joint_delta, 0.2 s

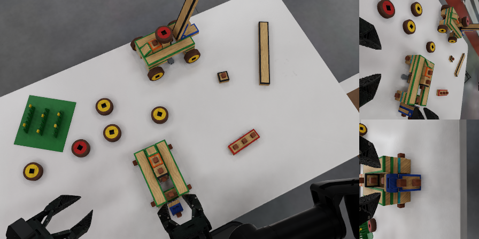R joints -22 -36 81 -131 113 -8 91, 300 -30 79, 71 0 -70, 0 100 0, 45. L joints 12 58 -6 -117 26 20 -47, 381 179 113, 28 -77 -57, -94 -34 0, 44. Camera 221 -8 1004, 28 -13 -95, -43 -90 0

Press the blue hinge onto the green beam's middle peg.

R501500500499505501499501 L500500500500500500500501
